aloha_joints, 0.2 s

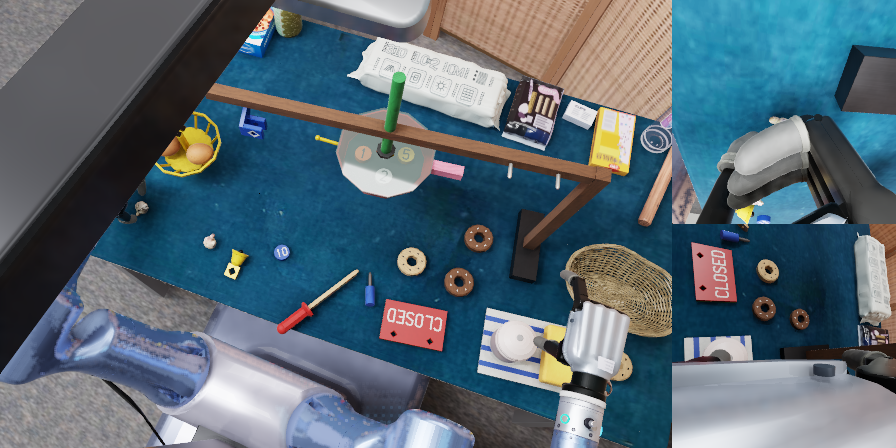R joints 0 -56 2 -106 -93 90 3, 305 -392 225, 40 50 -77, 88 2 47, 99, tips -22 47 137, -29 165 135, -29 83 76, -47 87 73, -63 88 64. L joints -9 -75 2 -104 57 77 35, 271 419 31, 8 -33 -94, 98 21 1, 47, tips 33 76 136, 38 142 134, 36 85 76, 53 87 71, 70 91 66. Camera 21 -129 1083, 32 13 -94, 36 -93 0
[-0.152, -1.303, 0.035, -1.821, 0.992, 1.338, 0.614, 0.48, 0.033, 0.076, 0.136, 0.038, 0.142, 0.134, 0.036, 0.085, 0.076, 0.053, 0.087, 0.071, 0.070, 0.091, 0.066, -0.007, -0.970, 0.040, -1.842, -1.619, 1.565, 0.050, 1.00, -0.022, 0.047, 0.137, -0.029, 0.165, 0.135, -0.029, 0.083, 0.076, -0.047, 0.087, 0.073, -0.063, 0.088, 0.064]

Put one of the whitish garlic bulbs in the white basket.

[-0.151, -1.333, 0.035, -1.786, 0.991, 1.336, 0.610, 0.56, 0.033, 0.077, 0.136, 0.038, 0.141, 0.134, 0.036, 0.085, 0.076, 0.053, 0.087, 0.071, 0.070, 0.091, 0.066, -0.007, -0.970, 0.040, -1.842, -1.619, 1.565, 0.050, 1.00, -0.022, 0.047, 0.137, -0.029, 0.165, 0.135, -0.029, 0.083, 0.076, -0.047, 0.087, 0.073, -0.063, 0.088, 0.064]
